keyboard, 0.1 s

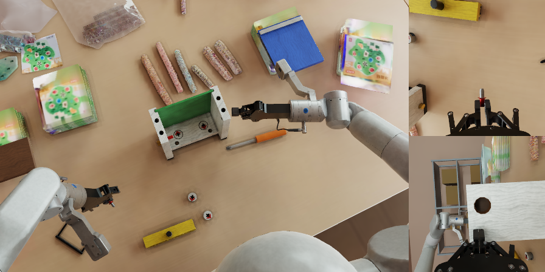R 79 962 348, -100 1 -1, 1 100 -1, 0. L -249 1029 136, 28 95 10, -82 29 -49, 7. Camera 1126, 0 96 28, 100 0 0

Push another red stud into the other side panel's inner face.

L> d24 r8 w1 i2 q6 l3 x7
